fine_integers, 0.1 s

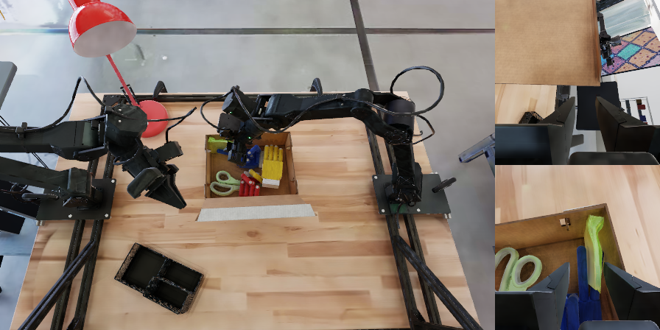R 147 49 82, 6 54 -84, 99 -14 -2, 34. L -84 141 253, -65 -69 -33, -45 0 89, 19. Camera -253 8 834, 40 -2 -92, -2 -100 1
14692,4922,8172,-20372,-17524,-5909,3433,-8389,14100,25279,16403,-9898,-2824,1860

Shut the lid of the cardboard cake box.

14673,4926,7877,-20425,-17520,-5892,3400,-8896,14292,25003,16714,-10923,-1197,1536
